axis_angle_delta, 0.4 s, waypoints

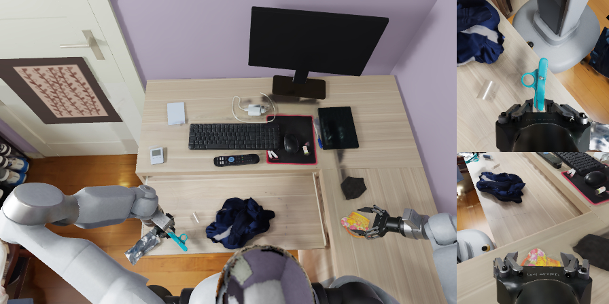R 293 -418 139, 33 59 -74, 88 -47 3, 80. L 285 267 51, -13 -18 -98, -77 63 -1, 21. Camera -9 42 1314, 46 0 -89, -4 -100 -1

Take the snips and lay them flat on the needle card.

right position: 1.9 5.2 1.4; rotation: -0.36 0.00 0.93 10.0; gripper: 5.2
left position: 1.9 -5.7 2.1; rotation: -0.31 0.01 0.95 11.7; gripper: 1.0
